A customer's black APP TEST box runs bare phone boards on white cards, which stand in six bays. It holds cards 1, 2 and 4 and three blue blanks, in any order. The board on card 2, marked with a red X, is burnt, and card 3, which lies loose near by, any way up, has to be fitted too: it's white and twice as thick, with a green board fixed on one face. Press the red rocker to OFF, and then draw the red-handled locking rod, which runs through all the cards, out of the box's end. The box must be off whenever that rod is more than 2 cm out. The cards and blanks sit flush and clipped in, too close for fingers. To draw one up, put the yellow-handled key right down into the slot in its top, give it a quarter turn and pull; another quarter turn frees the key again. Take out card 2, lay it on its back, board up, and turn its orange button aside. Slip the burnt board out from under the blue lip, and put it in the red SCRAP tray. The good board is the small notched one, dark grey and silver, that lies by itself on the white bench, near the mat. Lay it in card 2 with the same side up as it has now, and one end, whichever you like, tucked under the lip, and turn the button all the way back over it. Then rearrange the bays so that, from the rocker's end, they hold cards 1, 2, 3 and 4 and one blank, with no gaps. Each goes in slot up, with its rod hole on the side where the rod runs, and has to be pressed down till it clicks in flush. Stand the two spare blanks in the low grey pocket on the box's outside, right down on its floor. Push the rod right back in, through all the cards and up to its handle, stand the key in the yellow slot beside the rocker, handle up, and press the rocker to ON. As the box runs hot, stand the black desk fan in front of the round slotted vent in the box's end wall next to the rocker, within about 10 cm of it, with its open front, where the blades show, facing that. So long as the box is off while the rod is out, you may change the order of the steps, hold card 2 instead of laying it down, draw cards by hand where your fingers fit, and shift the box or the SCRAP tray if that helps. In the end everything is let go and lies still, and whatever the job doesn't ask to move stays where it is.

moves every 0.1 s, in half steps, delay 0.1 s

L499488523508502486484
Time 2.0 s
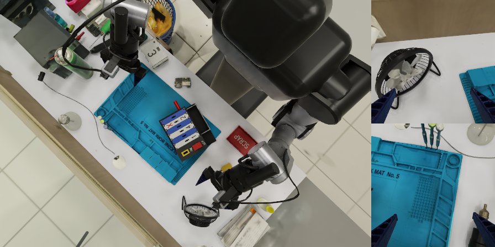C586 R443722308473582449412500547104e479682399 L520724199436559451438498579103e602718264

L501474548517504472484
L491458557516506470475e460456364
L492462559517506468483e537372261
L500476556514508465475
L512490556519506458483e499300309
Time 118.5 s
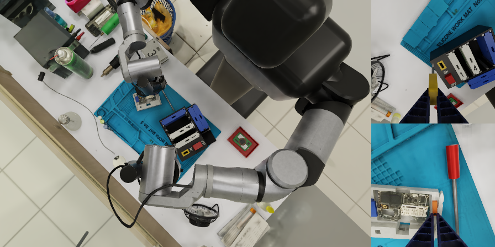C586 R470757302499600500590501544006e461680370 L491699232500600499502501600011e552630232

R500506500500430500494
R500506500501430498494
R500506500501430498494
R500506500500432500494
R500506500500430500494
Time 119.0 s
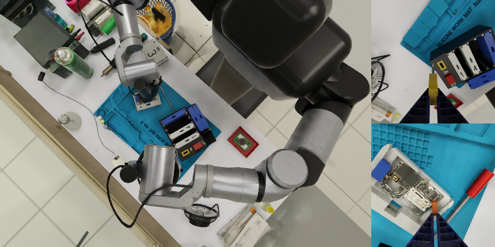C586 R470757302500600500543500590006e458676367 L491699232500600499502501600011e552630232

R500506500500430500494
R500506500500430500494
R500506500500430500494
R500506500500430500494
R502506501500460500514
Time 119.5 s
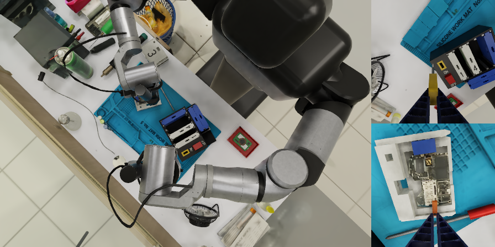C586 R471757302500600499484501599006e457674364 L491699232500600499502501600011e552630232

R502506501500492500512
R501504503503500499509
hold
hold
hold
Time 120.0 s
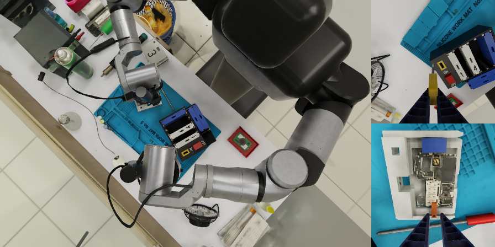C586 R471758302500600500467500594017e456674363 L491699232500600499502501600011e552630232

R498488499
R498480499
R498482499497500501529
R498490499499500502529
R498496499500500500540
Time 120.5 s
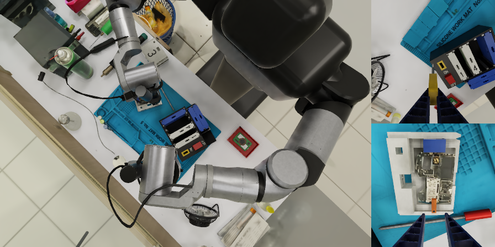C586 R471755302500600500467500594036e456673363 L491699232500600499502501600011e552630232

R498496499500500500531
R498496499500500500540
R499496497500500500534
R498496499500502500521
R498498499500502500506
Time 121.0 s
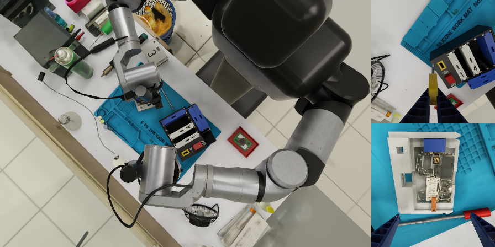C586 R471755302500600500467500594099e456672363 L491699232500600499502501600011e552630232

hold
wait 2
R484500492e500500496
R450502474500506500500e496500481
R425502460500510500500e497498469
R436500466499510502500e498498473
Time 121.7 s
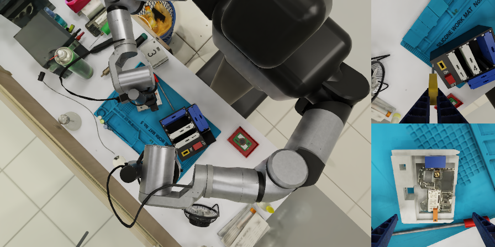C586 R465755300501600501469500595102e456672361 L491699232500600499502501600011e552630232

R470500482e500500489
R494500493
hold
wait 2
R498510495498498499493
R495518492498496499493
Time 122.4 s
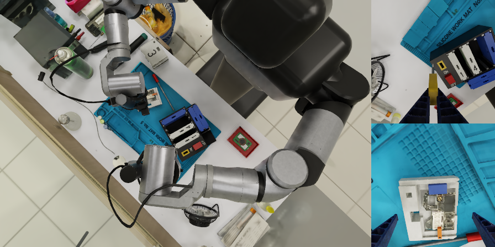C586 R458755296500600500472500596101e455672358 L491699232500600499502501600011e552630232

R493522495
R494522498501498498500
R494520498
R494516498502498501500
R498516499
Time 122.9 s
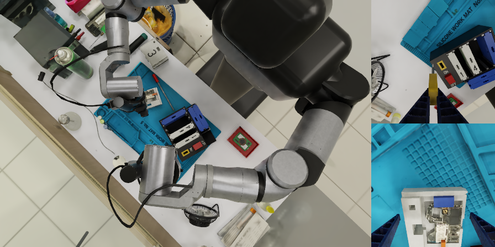C586 R457759295500600500470501595096e456674356 L491699232500600499502501600011e552630232

R500514500
R502510501500500500470
R501506503500500500470
R504504501501500498482
R504502501501500498487
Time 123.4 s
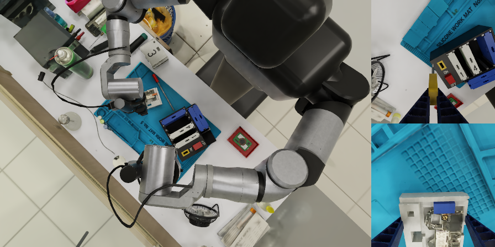C586 R456761294500600500469500595080e456675355 L491699232500600499502501600011e552630232

R502502501500500500487
R504502501500500500487
R504502501
R501502503
hold
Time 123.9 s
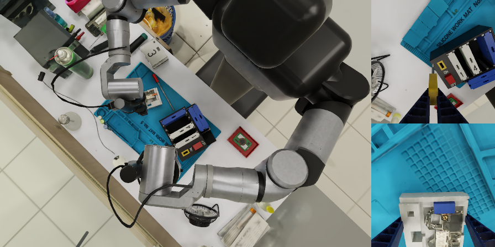C586 R456761294500600500469500595080e456675355 L491699232500600499502501600011e552630232

hold
R502490501
R502478501
R499468502
R494464498
R494476498
R494488498
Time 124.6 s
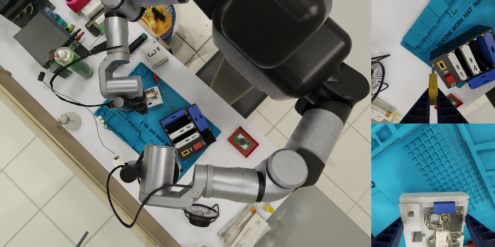C586 R457756295501600500469500595080e456673356 L491699232500600499502501600011e552630232

R496494499
R496496499
R494496498
R494494498
R496496499
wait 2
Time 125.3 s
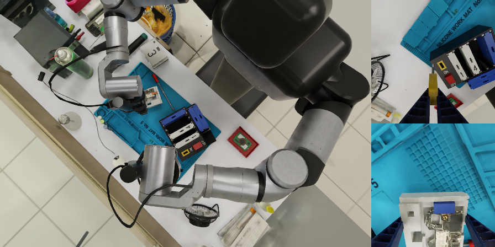C586 R457756294500600500469500595080e456672357 L491699232500600499502501600011e552630232

hold
R504494500494502500490 L500496511
R510488497487502499490 L500492522
R514488497485502501490 L501488530
R517490496485502501490 L501488530
R517490496486502499490 L502488529
R511494498490502498490 L502492518
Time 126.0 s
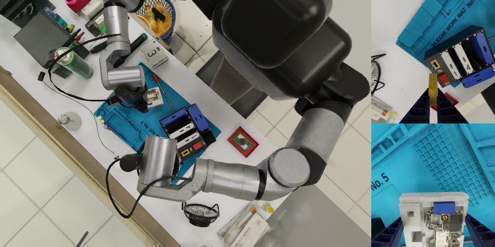C586 R459753294500599489471511595080e455671364 L491697237500600499501501600011e552629233

R511492498489502500490 L501492520
R514490497486502499490 L501490524
R516488498486502499490 L501488530
R516490498486504499490 L502488529
R515488495483504500490 L502488529
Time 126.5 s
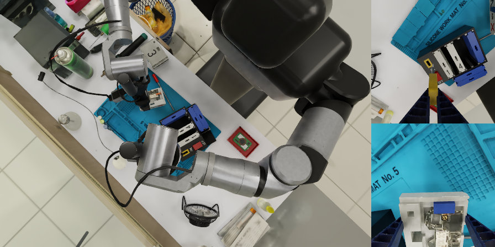C586 R462750293500597478474522594080e456669371 L491695243500600499501501600011e551627234

R511494498489502500490 L501492520
R511492498490500498490 L503494520
R514490497486502497490 L502494527
R514488497486504499490 L501492530
R516488498486504499490 L501492530
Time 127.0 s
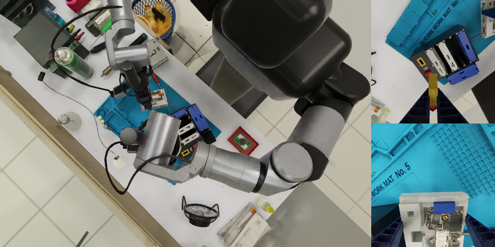C586 R464747292499594466476533592080e458666378 L491693249500600499501501600011e551625235

R517488496484502498490 L501492530
R511494500490500498490 L501494520
R511494500492502499490 L501496520
R514488497487502499490 L503496525
R519488496484502498490 L502496533
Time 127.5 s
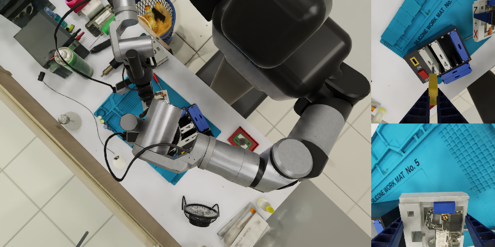C586 R467744291499590456479543588080e460663385 L492692255500600499501501600011e550624237

R516488498484502498490 L500496532e494506504
R516488498486504499490 L500496532e494508504
R511492498492502499490 L503500520
R513492499490500498490 L502500518
R512490496486502499490 L501498524
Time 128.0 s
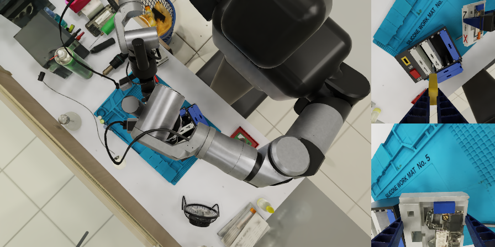C586 R470741290498584446481553582080e462660390 L492691262500600499501501600011e548624239

R518490498484502496490 L503496531
R518488498484502496490 L503496531
R515488499486504499490 L501496530
R513492499490502498490 L500498522
R516488498486502497490 L499498508
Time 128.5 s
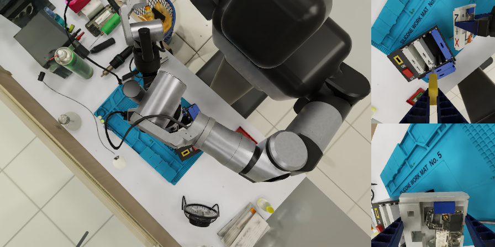C586 R473738289498576435484564575080e466657396 L492691268501600499501501600011e547624241

R519482495480502496490
R527482498476502495490
R518488498484502496490
R518488498484504496490
R520478493476504495490 Le500508496
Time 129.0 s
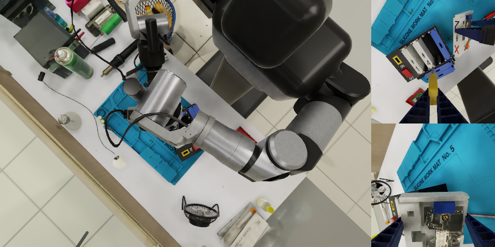C586 R476734288498565424486575565080e470657401 L492690269500600499502501600011e547624242

R527478496475504492490 Le500510496
R516488498484502496490
R517486496482502495490
R518480492475502497490
R519482495474504494490
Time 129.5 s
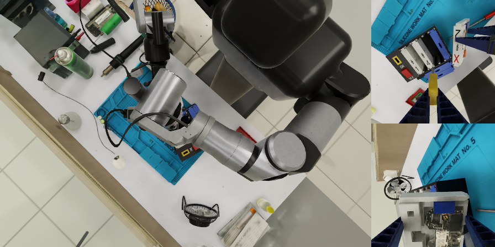C586 R481729287498550413490586549080e478663407 L492690269500600499502501600011e546624241

R517482489472504494490
R517484485471504493490
R513488488476504495490
R508492484482502495490
R505492476484500496490
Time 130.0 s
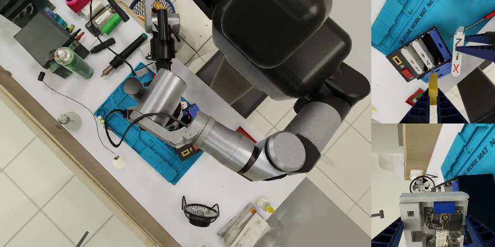C586 R485725283497529404495596529080e486672410 L492690269500600499502501600011e546625241

R505492472484500496490
R506492474486502497490
R505492476486502497490
R504492478486500497490
R502496488492500499490
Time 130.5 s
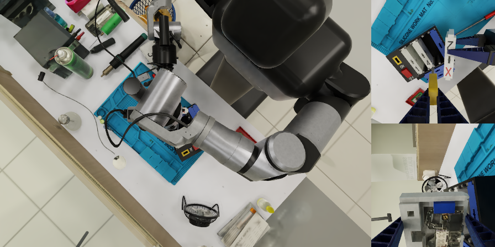C586 R486722277497517401498599517080e487680407 L492690269500600499502501600011e546625241

R502498488494500500490
R501498486494500500490
R500498483492500499490
R501496486493500497490
R501498486494500498490
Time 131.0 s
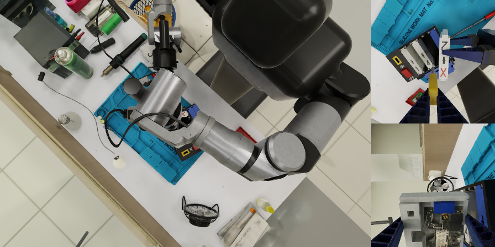C586 R486722274498511401498599511080e487684405 L492690269500600499502501600011e546625241

R501496487494500498490
R501496487494500498490
R502498490494500498490
R502498490
R501498492496500499490
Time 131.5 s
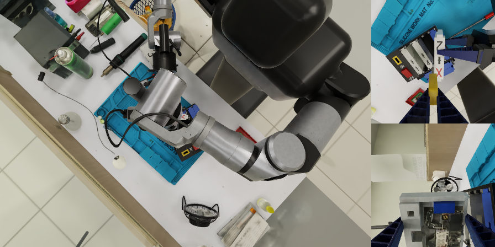C586 R486722271498507400499600507080e487687402 L492690269500600499502501600011e546625241

R501498492494500500490
R503498493
R503498493
R501498492496500499490
R501498492
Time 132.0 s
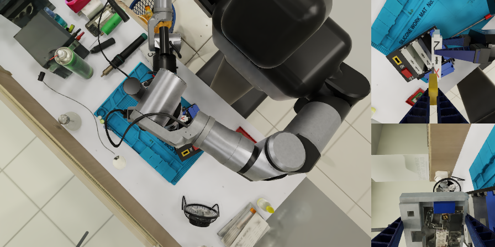C586 R486721269498504400499600504080e487689401 L492690269500600499502501600011e546625241

R501498492496500499490
R503498493494500498490
R503498493
R501498492
R502498494
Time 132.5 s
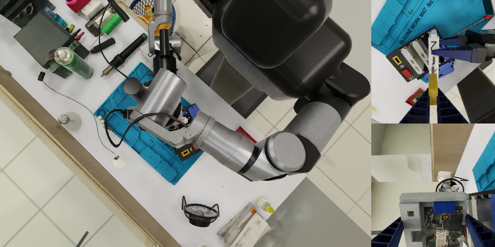C586 R486721268498502400500600502080e487691399 L492690269500600499502501600011e546625241

hold
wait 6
L498510499
L495518496500502500490
L495520496
L498516499
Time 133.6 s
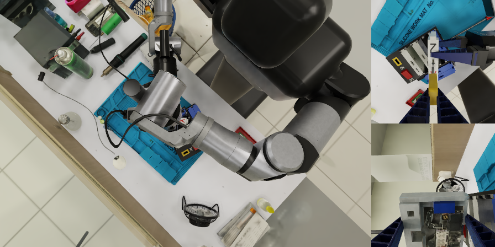C586 R486721267498501400501600501080e487691399 L492692268500600499502501600011e546626241

L500514500
L500512500
L500512500
L500514500
L500514500
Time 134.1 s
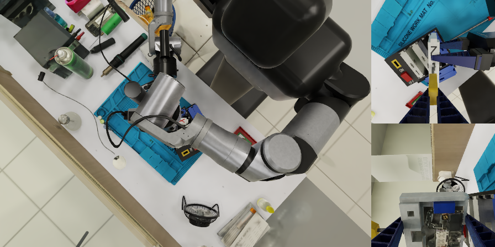C586 R486721267498501400501600501080e487691399 L491695268500600499502501600011e546627241

L500510500
L501504498
hold
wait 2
L500508500
L500512500
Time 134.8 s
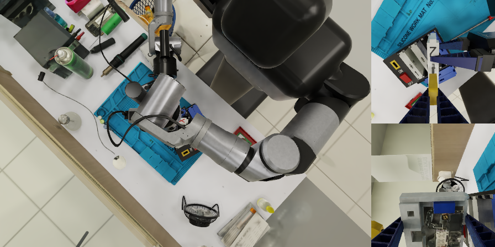C586 R486721267498501400501600501080e487691399 L491697269500600499502501600011e546628240

L500514500
L500512500
L499510502
L499506502500456500490
L499502502500412500490
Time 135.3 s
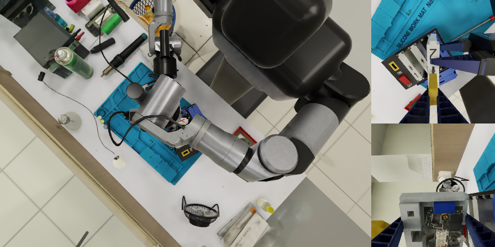C586 R486721267498501400501600501080e487691399 L491700269501600499495501600011e546629240

L500498500499398502490
L498496499499398502490e508506486
L499498497500398500490e506510485
L500500500502398501490
L500500500500398500490
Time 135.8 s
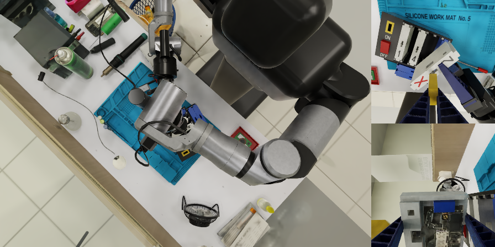C586 R486721267498501400501600501080e487691399 L491700269501600500416501554010e547629238

L502498501500398500490
L503494499500442500490e505506491
L501490498500488500490e500512494
L499494502
hold
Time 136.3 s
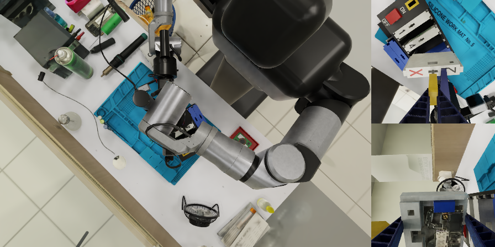C586 R486721267498501400501600501080e487691399 L492699268501600500400501503010e549629236

hold
hold
R498500499498500499519
R498500499498500499519
R500502500500500500514
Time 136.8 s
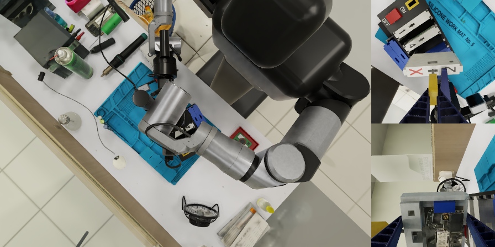C586 R486721267498500400501600500089e487691399 L492699269501600500400501503010e549629236

hold
hold
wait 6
R498500527e506486517
R501500575e512454547
R501498586e508442550
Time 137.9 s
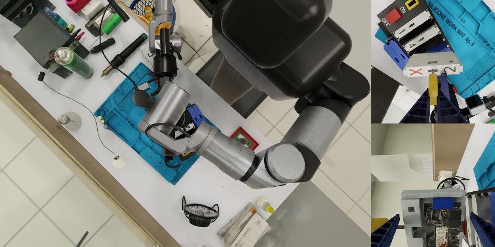C586 R486721271498500400501600500097e488690400 L492699269501600500400501503010e549629236

R502500546e503468525
R501496509
R501494498
R500496500
hold
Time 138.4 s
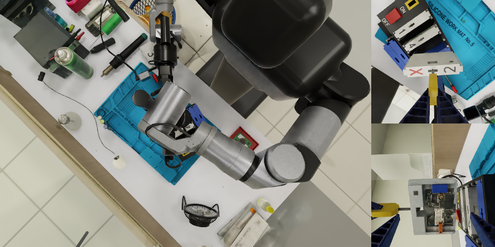C586 R486721279498501400501600501097e489683406 L492699269501600500400501503011e548629236

hold
L500500500500532500490
L500500500500564500490
L500502500500570500490
L501502498500570500490
L501502498500572500490
L500502500500572500490
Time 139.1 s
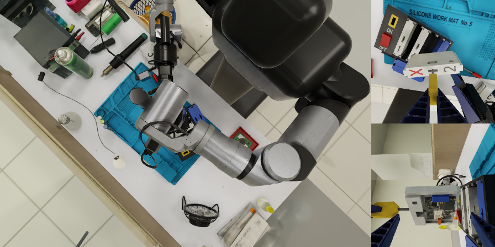C586 R486721279498501400501600501097e489683406 L492699269500600499418501557010e547631237

L500502500500572500490
L500502500500572500490
L500502500500570500490
L500502500501570498490
L500502500501572498490
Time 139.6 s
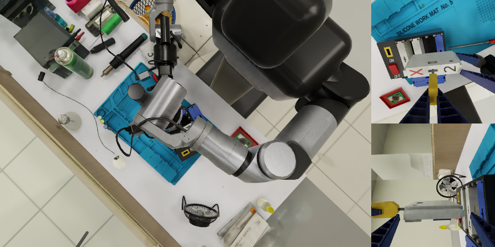C586 R486721280498501400501600501097e489683406 L491698269500600499473501596010e545632238

L500502500500572500490
L500502500500572500490
L502504501500572500490
L502504501500572500490
L502502501501572498490e503492499
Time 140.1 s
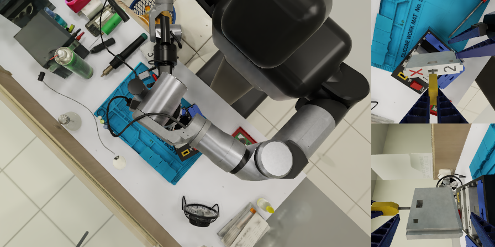C586 R486721280498501400501600501097e489683406 L491699269499600499539501592010e545633239

L514502486501554498490e515488484
L526502467499538502490
L532508463500534500490
L530516467500534500490
L527516470500530500490
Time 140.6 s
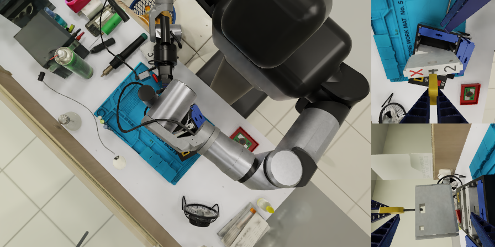C586 R486721280498501400501600501097e489683406 L496699263500600499575501566010e549632234

L523514475500526500490e528490477
L518510481500522500490e524484483
L511504487500510500490
L507510494500506500490
L507514494500508500490
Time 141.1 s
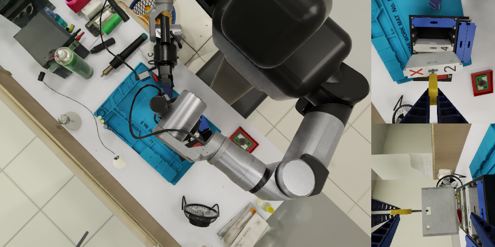C586 R486721280498501400501600501097e489683406 L500702258499600500586501551010e555631229

L507516492500508500490
L505514493500508500490
L506514496501508498490e505494498
L507514494501506498490e508492497
L505512491500506500490
